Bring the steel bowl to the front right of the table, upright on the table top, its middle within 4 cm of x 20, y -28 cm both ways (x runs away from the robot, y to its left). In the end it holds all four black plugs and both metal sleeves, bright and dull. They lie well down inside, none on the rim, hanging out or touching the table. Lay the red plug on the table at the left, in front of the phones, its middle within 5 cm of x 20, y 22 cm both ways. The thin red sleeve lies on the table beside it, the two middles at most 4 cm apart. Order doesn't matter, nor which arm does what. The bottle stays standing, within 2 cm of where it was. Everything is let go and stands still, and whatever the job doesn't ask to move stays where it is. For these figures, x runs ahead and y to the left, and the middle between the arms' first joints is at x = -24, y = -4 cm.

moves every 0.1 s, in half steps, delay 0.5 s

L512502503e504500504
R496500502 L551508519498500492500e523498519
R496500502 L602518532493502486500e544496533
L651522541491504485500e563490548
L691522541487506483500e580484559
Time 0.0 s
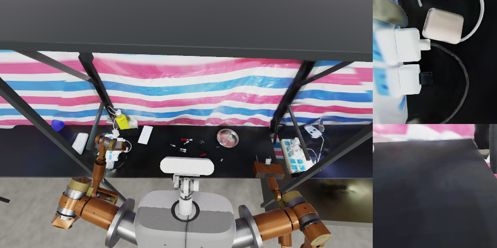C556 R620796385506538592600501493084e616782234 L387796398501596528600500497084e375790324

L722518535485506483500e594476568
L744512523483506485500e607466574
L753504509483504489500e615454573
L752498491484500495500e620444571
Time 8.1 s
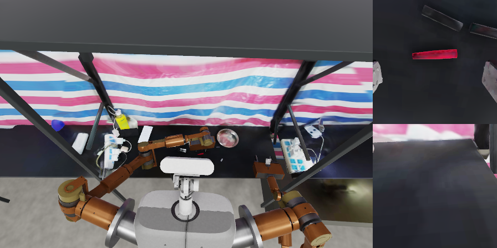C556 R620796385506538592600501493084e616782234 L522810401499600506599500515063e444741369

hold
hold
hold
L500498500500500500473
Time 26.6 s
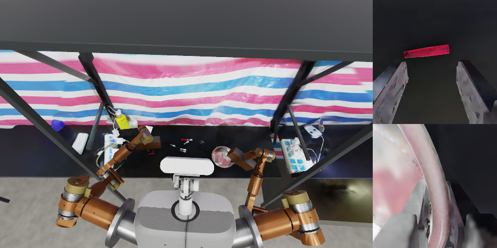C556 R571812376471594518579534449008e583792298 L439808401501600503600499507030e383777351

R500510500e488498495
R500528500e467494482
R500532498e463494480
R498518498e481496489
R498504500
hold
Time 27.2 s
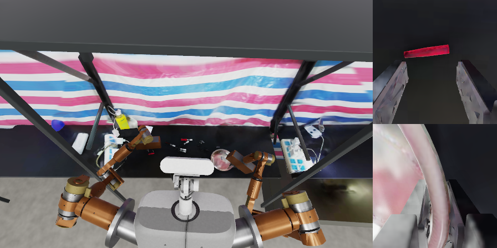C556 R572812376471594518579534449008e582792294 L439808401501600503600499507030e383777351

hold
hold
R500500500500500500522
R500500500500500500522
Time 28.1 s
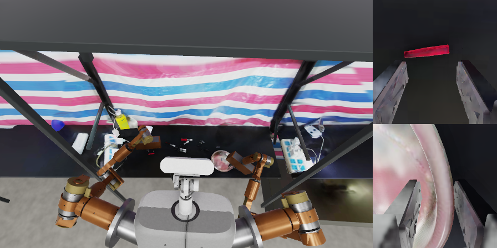C556 R572817376471594518579534448029e579791294 L439808401501600503600499507030e383777351

R499486510e513498521
hold
hold
hold
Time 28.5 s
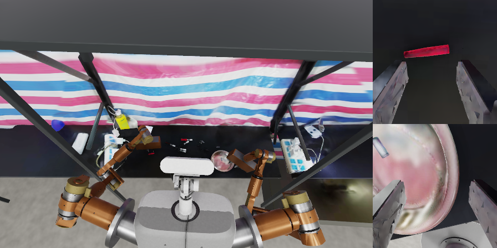C556 R570804378475595518585531457043e584792301 L439808401501600503600499507030e383777351

hold
R497504510500498498500e498498506
R482510535502488494500e491492523
R468518564505474486500e484486541
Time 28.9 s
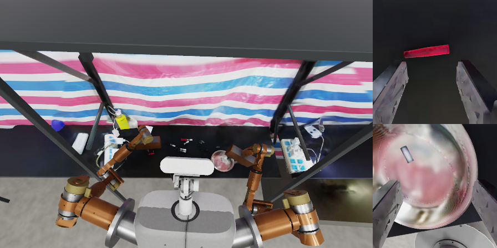C556 R570801381476595518586530459043e585791307 L439808401501600503600499507030e383777351

R457522587507466480500e479478557
R452524597507462476500e476472566
R452520597508458473500e474470566
R459516587508462473500e476470560
R470512568507470476500e481474547
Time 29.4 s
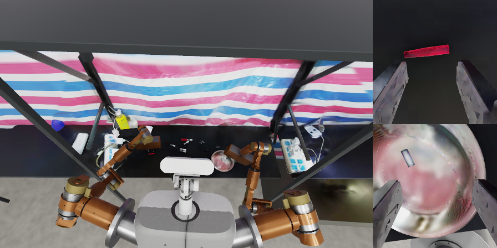C556 R567804387479596516591525468043e584789312 L439808401501600503600499507030e383777351

R482506541503480484500e490482531
R493500516502492494500e497492512
R500498504
hold
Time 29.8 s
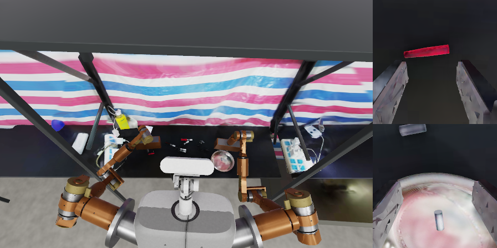C556 R559809404491598517599510494043e580784322 L439808401501600503600499507030e383777351

hold
hold
R498522506e498502496
R497562516e497506486
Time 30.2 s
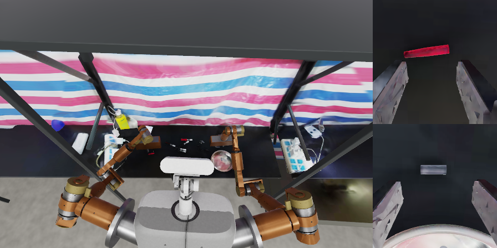C556 R555810412498598519600500507043e578781328 L439808401501600503600499507030e383777351

R497568514e497506486
R498536504e500504492
R498508500
R500508504
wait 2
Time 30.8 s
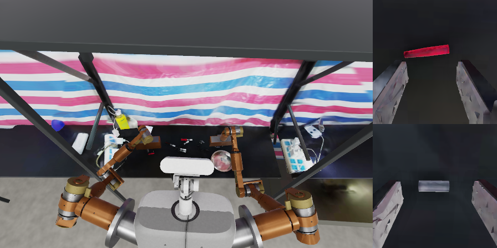C556 R555817414498598520600500507043e578782327 L439808401501600503600499507030e383777351

hold
R500500500500500500473
R500500500500500500473
R502484498500500500490
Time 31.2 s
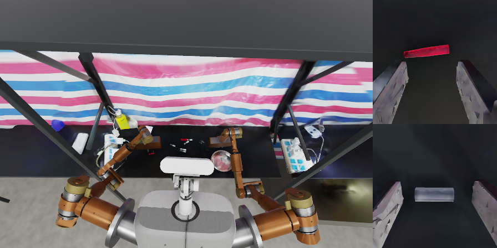C556 R555820415498598520600500507043e578782326 L439808401501600503600499507030e383777351

R502468498500500500494
R503446480502500500494
R506428464504500502494
R502458474502500502505
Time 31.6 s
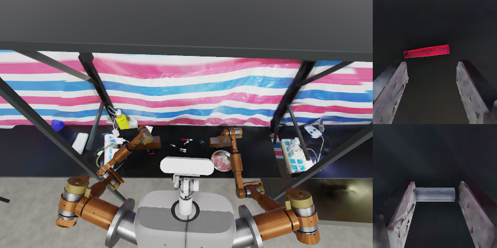C556 R555820415498598520600500507022e577782326 L439808401501600503600499507030e383777351

R500490494e510502503
Re510500505
hold
R506502472e503512478
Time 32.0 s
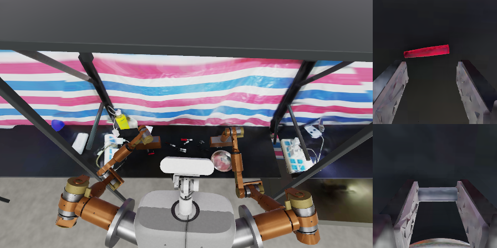C556 R556809411498598520600501506022e577782327 L439808401501600503600499507030e383777351

R515504417e504530434
R516504403e505532424
R507504447e504516460
R501506486
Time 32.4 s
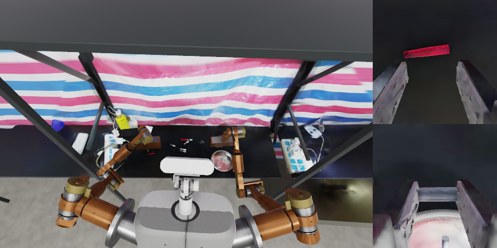C556 R555808410497598521600501507022e578783324 L439808401501600503600499507030e383777351

R500500500
hold
hold
R498516502e498502492
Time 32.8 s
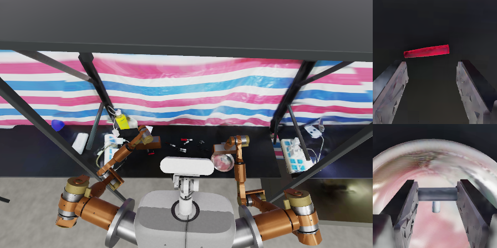C556 R558809395498598520600501506022e579787316 L439808401501600503600499507030e383777351

R498548502e492508472
R498554500e490508469
R500530498e495504482
R500506500
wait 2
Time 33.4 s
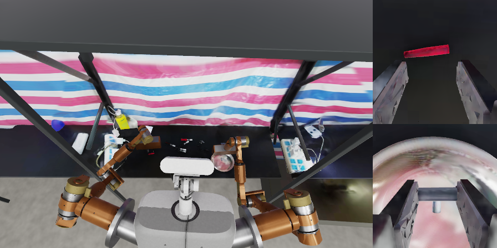C556 R558811396498598521600501506022e579787314 L439808401501600503600499507030e383777351

hold
R500500500500500498514
R500500500500500498510
R500474500
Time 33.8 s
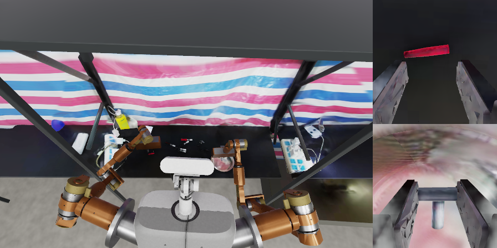C556 R558818395498598520600501506022e578789310 L439808401501600503600499507030e383777351

R500448500e512492533
R522442503508500496512e530498528
R548450505514500493512
R532472504508502496500
R510494499
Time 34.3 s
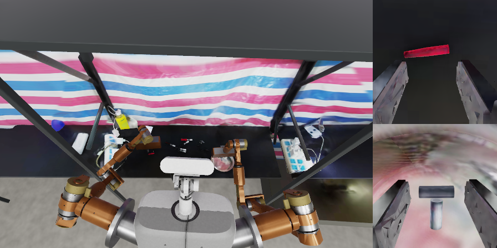C556 R558817395499598520600500506033e578788311 L439808401501600503600499507030e383777351

hold
hold
R528498504e512500505
R601486512498500500500e545500517
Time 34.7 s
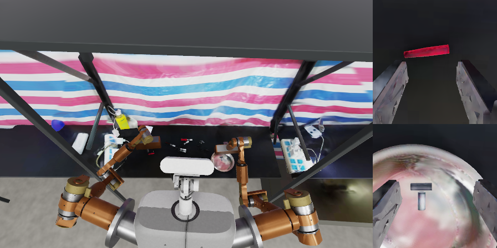C556 R563805396501596526600498506044e582788315 L439808401501600503600499507030e383777351

R675470516e580498531
R709454509e598494536
R690448499e592490533
R628462496502502500500e563490520
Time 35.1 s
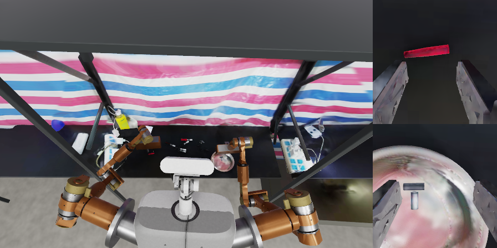C556 R565804396500597526600498507044e586788317 L439808401501600503600499507030e383777351

R552484497e526496506
R508496500
hold
hold
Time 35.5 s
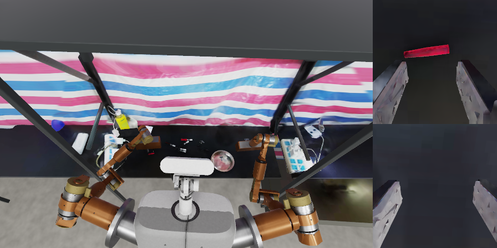C556 R599798398501597525600497506044e597787321 L439808401501600503600499507030e383777351

hold
L506500502500504500500e504498504
L523502509500512498500e513496509
L543504517502524496500e525492515
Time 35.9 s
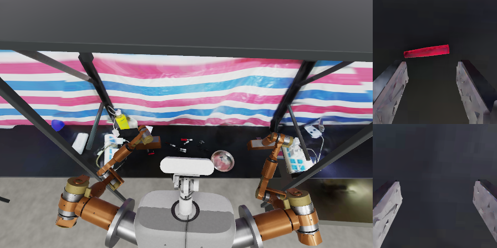C556 R611794398501597526600497506044e605786323 L439808401501600503600499507030e383777351

L566504524502534496500e537488522
L582504527504542496500e548484527
L594500530506548494500e552480529
L598498532508552494500e556476531
L602496534510554493500e560472530
L602496532510554495500e560470528
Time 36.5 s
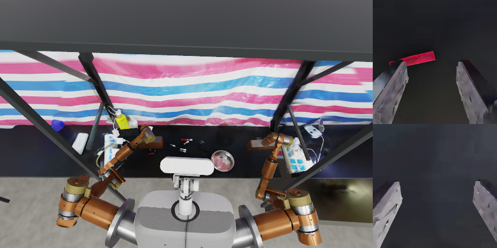C556 R611794398501597526600497506044e605786323 L444810404502600502600498494030e386776353

L598494530510552495500e560468526
L590490529512548497500e555468523
L578490525512542497500e549470519
L565490520510536497500e539474516
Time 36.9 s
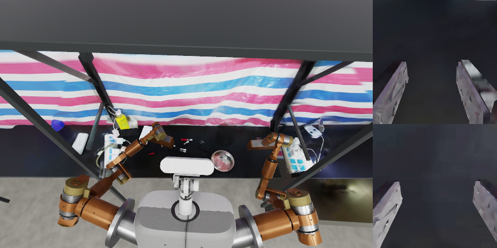C556 R611794398501597526600497506044e605786323 L464810410508600505590495457030e397772359

L547492513506526500500e531480512
L527494508504514500500e520488507
L510498503e506496502
hold
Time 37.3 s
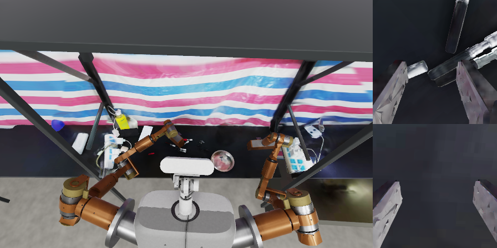C556 R611794398501597526600497506044e605786323 L485809417514599509565498424030e410765365

hold
hold
hold
L502522500e498502498
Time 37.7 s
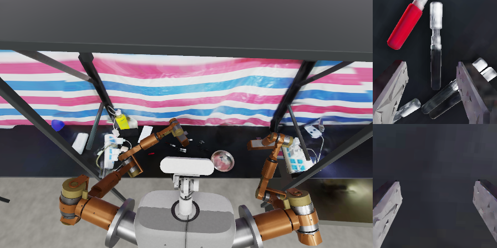C556 R611794398501597526600497506044e605786323 L492808419516598510555500416030e414762366

L506562500e494508492
L504568498500502502500e493510490
L500536498e498506494
L498508500
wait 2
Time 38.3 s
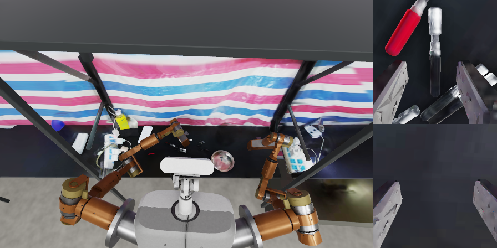C556 R611794398501597526600497506044e605786323 L493811420516598511554500416030e414762366

hold
L502500500500500500477
L500500500500500500477
L500484498500500500495
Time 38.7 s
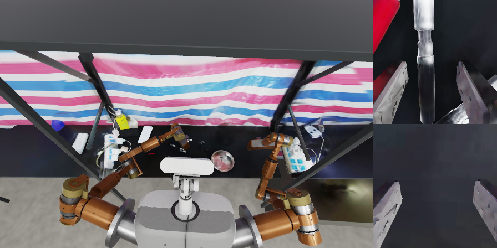C556 R611794398501597526600497506044e605786323 L493819418515598510554500416030e414764365

L498468498
L521438491506516500500
L543414483510530499500
L531444490506520500500
L510484497
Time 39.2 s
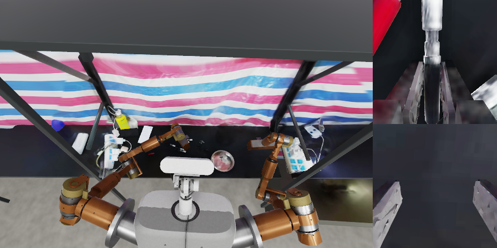C556 R611794398501597526600497506044e605786323 L493818418515598510553501415009e414763365

hold
hold
hold
L522504493502506500500e512498499
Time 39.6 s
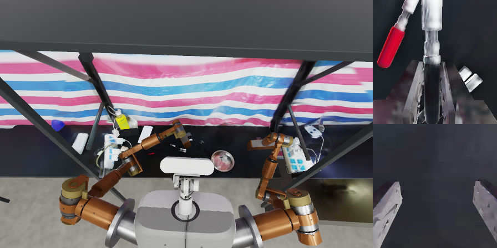C556 R611794398501597526600497506044e605786323 L498805417517598512543504410009e415760368

L573506474506526500500e540486498
L631510450510548499500e576470495
L676508429516564499500e606456490
L686506421522570499500e617446481
L677500419526570498500e615442473
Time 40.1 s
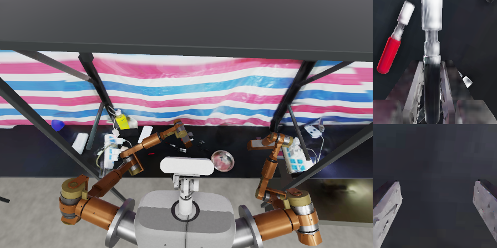C556 R611794398501597526600497506044e605786323 L499804417517598512541504409009e418758369

L652494431526562500500e604444468
L617490447522548501500e584452469
L570492468516528501500e551468479
L527496486506510502500e521486491
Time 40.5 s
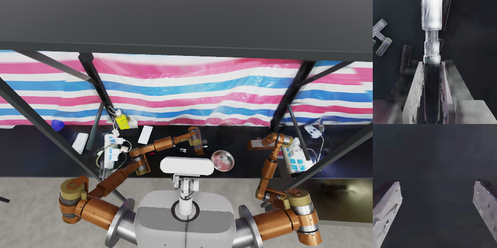C556 R611794398501597526600497506044e605786323 L527807406522597514504513401009e433752367

L506498500
hold
hold
hold
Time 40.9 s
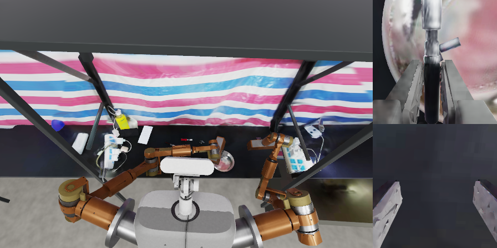C556 R611794398501597526600497506044e605786323 L557806392529594519465529411009e452742361

hold
L500516498e496506500
L500548494e498512494
L500554494e498512494
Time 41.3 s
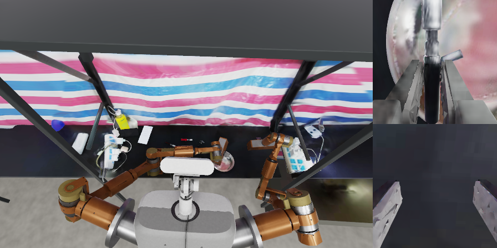C556 R611794398501597526600497506044e605786323 L558806392529594520463530412009e455741360

L498528496e498506496
L500506498
hold
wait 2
L500500500500500498510
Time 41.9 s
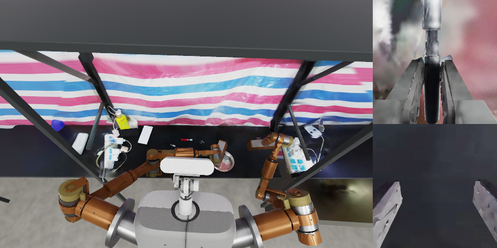C556 R611794398501597526600497506044e605786323 L558814391528594520462530413009e455742359

L500500502500500500510
L498474502
L500448500e492464533
L478444507488494507525e494450538
L453450517479486515525
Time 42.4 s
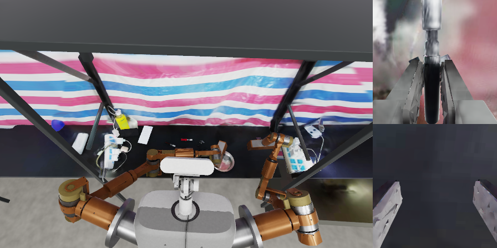C556 R611794398501597526600497506044e605786323 L558814390528594520462530413012e455742360

L471470512487490509507
L494490502
hold
hold
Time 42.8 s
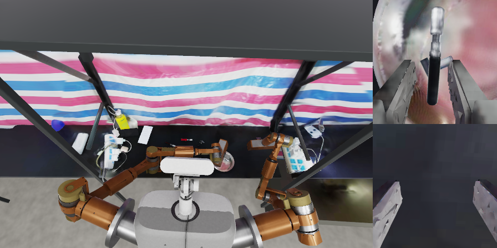C556 R611794398501597526600497506044e605786323 L558808390528594518463528412028e455738362

L474506508496498502500e481510509
L408520530488496507500e430538532
L325532555479492509500e367566552
L258534579479488511500e317582553
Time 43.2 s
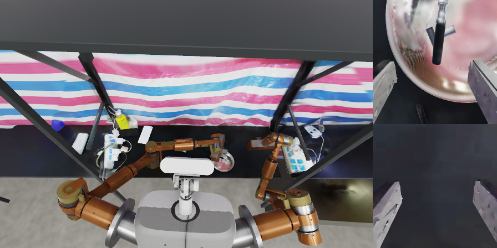C556 R611794398501597526600497506044e605786323 L553802393522597513467519408044e454733366

L234522580483486513500e304580534
L259510565491486511500e325562515
L338504538496492506500e382536501
L429502516e450514499
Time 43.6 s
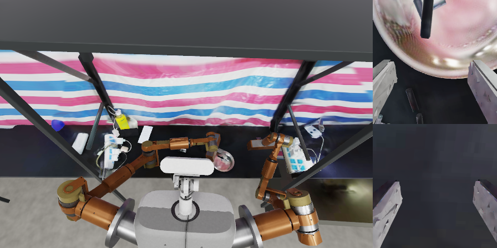C556 R611794398501597526600497506044e605786323 L540804395519598507467513406044e444738369

L488500501
hold
hold
hold
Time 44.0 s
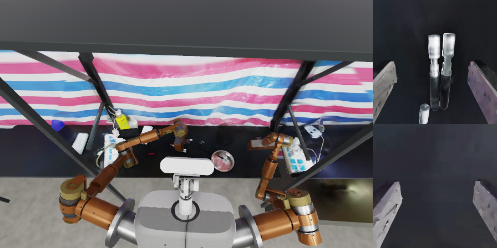C556 R611794398501597526600497506044e605786323 L490808410510599498475501403044e410751376

L506522502e511514487
L516562497500506500500e528540464
L515572489498508500500e532544458
L509538487e517524477
L504508496
hold
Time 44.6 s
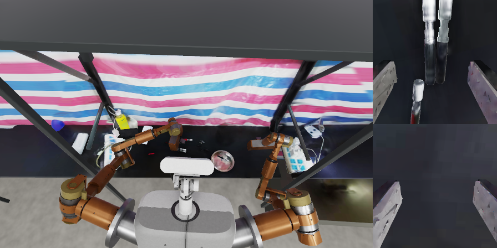C556 R611794398501597526600497506044e605786323 L486809411509600498476500403044e405754375

hold
hold
L500500500500500500468
L500500500500500500468
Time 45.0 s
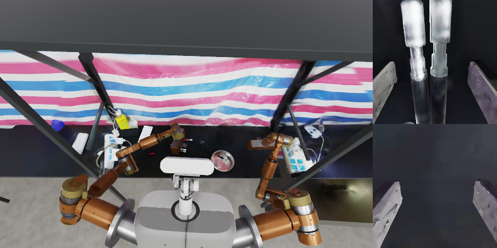C556 R611794398501597526600497506044e605786323 L488819409509599496472499404044e410760369

L498502500500500500487
L500500500500500500493
L500484500500500500493
L498468500500500500493
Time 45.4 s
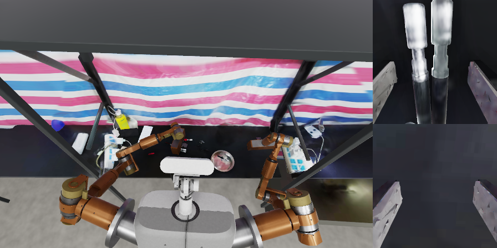C556 R611794398501597526600497506044e605786323 L488819409509599496472499404035e410760369

L533446490511508491504
L569432478521516483500
L582428471523518479500
L580430471521516481500
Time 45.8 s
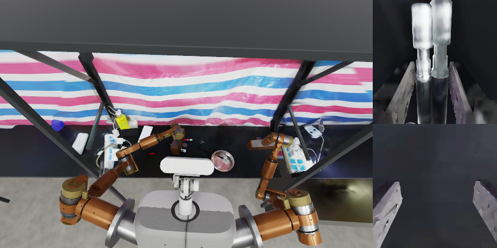C556 R611794398501597526600497506044e605786323 L489818409509599496471499404019e410760370

L545460483513508489500
L514488495
hold
hold
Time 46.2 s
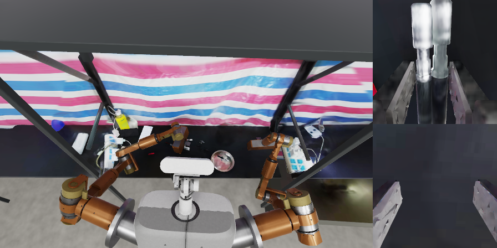C556 R611794398501597526600497506044e605786323 L499804406520598507464514408019e411759370

hold
L517506491498502500500e514494501
L568514470494504500500e550478505
L623524447492506500500e592456504
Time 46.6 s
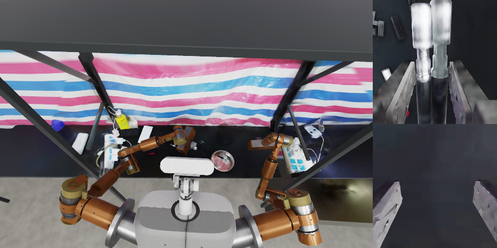C556 R611794398501597526600497506044e605786323 L506798404526596512461522410019e414758370

L660526430494508500500e624436499
L664524432496506502500e638424488
L653514443502500502500e637418474
L632502462506496500500e618424467
L601494480508496498500e592438466
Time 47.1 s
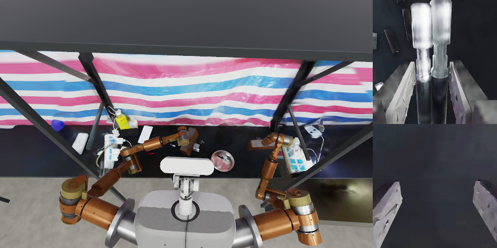C556 R611794398501597526600497506044e605786323 L515802400525597509460518410019e420755370

L560490492508496498500e553462477
L524494497e519484491
L504498502
L500500500
